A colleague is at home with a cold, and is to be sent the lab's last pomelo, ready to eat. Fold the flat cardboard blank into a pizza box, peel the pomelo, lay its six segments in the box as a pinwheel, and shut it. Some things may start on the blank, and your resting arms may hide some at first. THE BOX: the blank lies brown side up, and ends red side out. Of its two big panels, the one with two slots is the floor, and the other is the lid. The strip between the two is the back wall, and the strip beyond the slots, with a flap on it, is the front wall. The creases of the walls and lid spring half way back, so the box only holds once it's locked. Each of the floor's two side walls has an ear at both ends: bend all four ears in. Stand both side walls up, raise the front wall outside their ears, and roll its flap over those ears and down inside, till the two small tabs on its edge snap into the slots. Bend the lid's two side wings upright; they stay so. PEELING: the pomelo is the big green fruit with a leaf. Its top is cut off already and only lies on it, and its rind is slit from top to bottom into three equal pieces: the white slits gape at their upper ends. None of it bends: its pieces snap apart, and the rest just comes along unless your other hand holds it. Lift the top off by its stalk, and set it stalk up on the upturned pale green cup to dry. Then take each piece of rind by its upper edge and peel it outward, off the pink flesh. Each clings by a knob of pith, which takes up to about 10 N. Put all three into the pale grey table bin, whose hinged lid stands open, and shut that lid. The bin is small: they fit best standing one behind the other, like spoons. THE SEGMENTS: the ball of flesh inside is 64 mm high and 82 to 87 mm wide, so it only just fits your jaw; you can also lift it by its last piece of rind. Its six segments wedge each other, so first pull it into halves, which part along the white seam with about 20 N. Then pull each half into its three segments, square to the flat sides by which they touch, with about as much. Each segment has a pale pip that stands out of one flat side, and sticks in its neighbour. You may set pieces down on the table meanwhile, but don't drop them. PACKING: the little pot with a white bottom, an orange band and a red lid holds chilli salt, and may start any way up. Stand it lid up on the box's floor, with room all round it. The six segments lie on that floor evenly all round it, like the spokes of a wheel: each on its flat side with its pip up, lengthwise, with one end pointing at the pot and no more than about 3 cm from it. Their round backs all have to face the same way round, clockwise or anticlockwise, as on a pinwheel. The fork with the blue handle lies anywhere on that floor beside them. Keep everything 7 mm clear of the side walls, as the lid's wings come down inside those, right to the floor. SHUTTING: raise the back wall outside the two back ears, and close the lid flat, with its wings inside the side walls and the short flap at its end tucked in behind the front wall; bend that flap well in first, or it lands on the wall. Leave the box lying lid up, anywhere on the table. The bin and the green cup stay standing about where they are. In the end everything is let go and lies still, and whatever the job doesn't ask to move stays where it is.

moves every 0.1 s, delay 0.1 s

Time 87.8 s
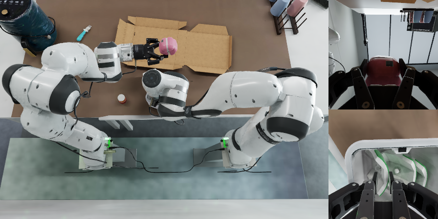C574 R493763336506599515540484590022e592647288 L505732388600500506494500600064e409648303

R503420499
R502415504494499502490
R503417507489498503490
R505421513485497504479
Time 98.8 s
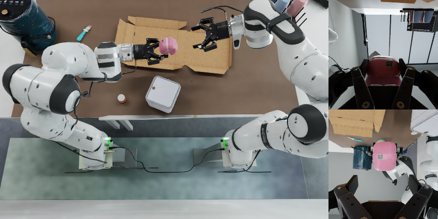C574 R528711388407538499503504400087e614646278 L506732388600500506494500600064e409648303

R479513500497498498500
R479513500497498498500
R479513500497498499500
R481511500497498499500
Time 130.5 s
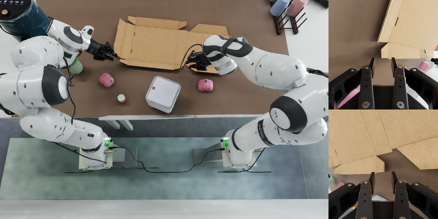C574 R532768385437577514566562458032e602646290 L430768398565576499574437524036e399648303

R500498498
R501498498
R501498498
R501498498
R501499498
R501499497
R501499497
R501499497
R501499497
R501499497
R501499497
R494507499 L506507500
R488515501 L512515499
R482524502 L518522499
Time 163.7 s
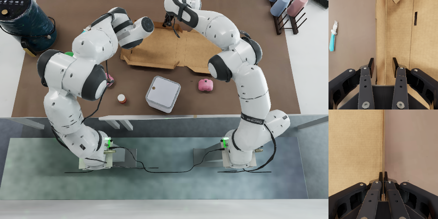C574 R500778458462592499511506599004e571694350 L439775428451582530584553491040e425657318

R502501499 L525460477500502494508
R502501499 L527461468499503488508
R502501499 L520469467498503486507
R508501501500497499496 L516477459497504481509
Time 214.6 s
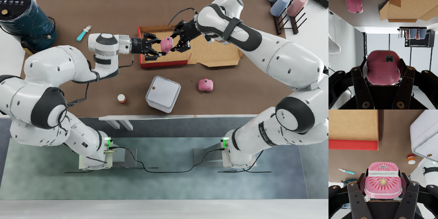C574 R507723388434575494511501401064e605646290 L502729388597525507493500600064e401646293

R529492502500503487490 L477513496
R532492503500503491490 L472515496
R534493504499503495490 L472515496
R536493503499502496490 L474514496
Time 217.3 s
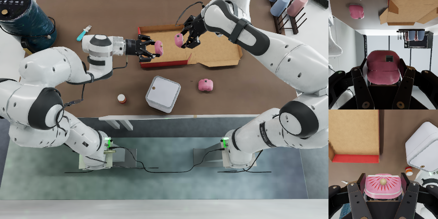C574 R519719390445583495510501400064e608646286 L495731388596526507493499600064e399646291

R500501499 L495497497
L496497498
L498498499
hold
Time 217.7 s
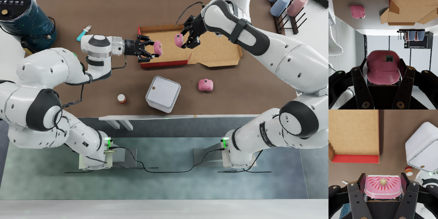C574 R519719390445583495510501400064e608646286 L494730387596526507493500600064e398646290

hold
hold
hold
hold
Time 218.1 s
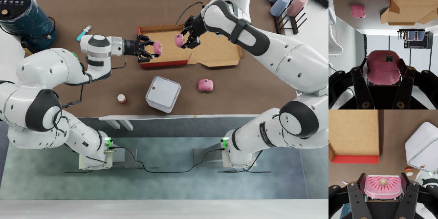C574 R519720390445583495509500400064e608646286 L494730387596526507493500600064e397646290

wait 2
L486496498500500501490
L472492496500501503490
L460486494500500504490
L465484493
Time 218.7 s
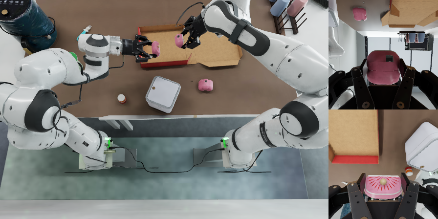C574 R520719389445583495509500400064e608646286 L490731387595529506494501600064e396646288

R497505504501499496490 L464482490500499502490
R496509507502497491490 L463483488500500503490
R493513511503495488490 L459483488500501503490
R491510513502496490490 L467485491
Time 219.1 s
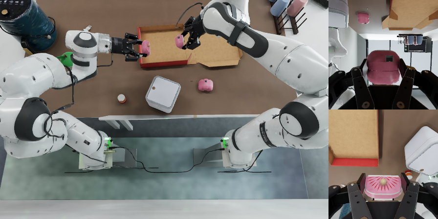C574 R520721389450586496510501401064e608646286 L478726385594533505494501600064e391646281

R488514521502494487490 L480489494
R487520527502493482490 L493495496
R485524530502491478490 L500499497
R482527531502491477490
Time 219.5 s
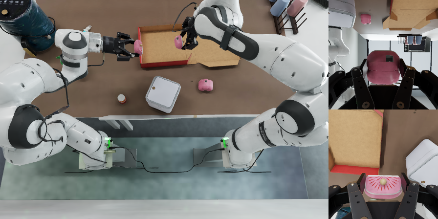C574 R520724391463593498516505401064e604646289 L471723383594534505494501600064e387647275

R480529532502490477490
R481530533502490477490
R481534534502488477490
R480538535502487478490
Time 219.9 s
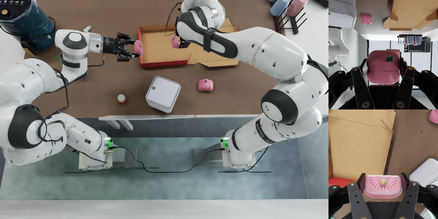C574 R517732397487599502527505404064e595648299 L471724383594534505494501600064e387647275

R480543535501486483490
R480547534500485488490
R483548532499485491490
R486549530499484494490
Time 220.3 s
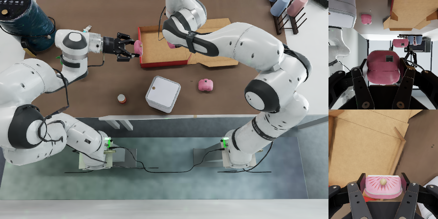C574 R513742405503600505539503408064e585652310 L471724383594534505494501600064e387647275

R486550527499484497490
R488545522499486498490
R491543518498489499490
R494539514498491499490
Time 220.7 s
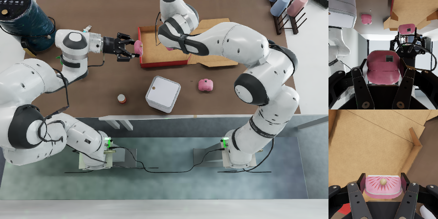C574 R510756410506600505551501414064e580657317 L471724383594534505495501600064e387647275

R495536512499493499490
R497528511499494500490
R499527509499495500490
R500525508499495499490
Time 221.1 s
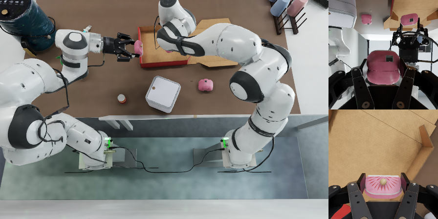C574 R508763411506600505553502415064e577659319 L471723383594534505495501600064e387647275

R501524507499495499490
R501524507499495499490
R501523507498496499490
R501523506498496499490
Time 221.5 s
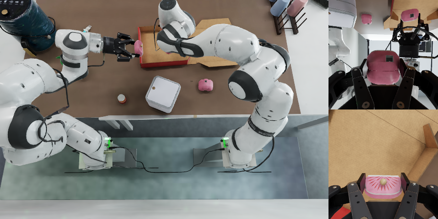C574 R508766411506600506554501416064e577660320 L471723383594534505495501600064e387647275

R501522507499496500490
R501522507499496500490
R501519507499496500490
R502516506499496499490
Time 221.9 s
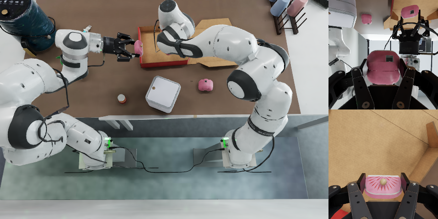C574 R508769411506600506555502416064e576660321 L471723383594534505495501600064e387647275

R502514507499496499490
R502513507499496499490
R502513507499496499490
R502513507498496499490
R502513507498496499490
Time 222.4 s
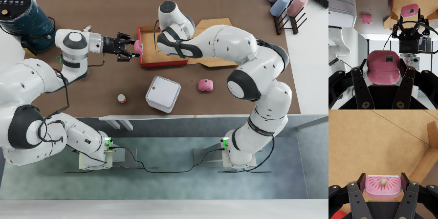C574 R508770411506600506555501417064e576660321 L471723383594534505495501600064e387647275

R501511507
R500509507
R500507507
R500506508
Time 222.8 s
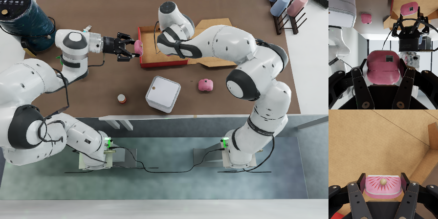C574 R509771411506600505556500417064e576661322 L471723383594534505494501600064e387647275

R500506508
R500513507
R500519507499498501490
R500525507
R501530506498498502490
R502531505498499502490
R502530505497499502490
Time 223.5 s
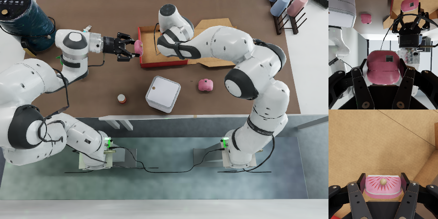C574 R508777412506600505557501418064e574662323 L471723383594534505494501600064e387647275

R501525504497499502490
R500521504497499502490
R499515503498499502490
R499511503498499502490
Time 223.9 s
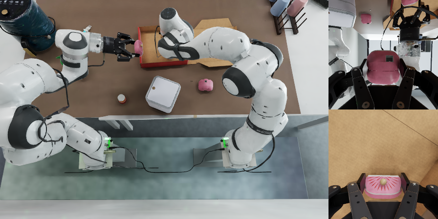C574 R509782412506600505557501418064e574664325 L471723383594534505494500600064e387647275

R500508502498499502490
R500507502497499502490
R500507502497499502515
R500507502497499502515
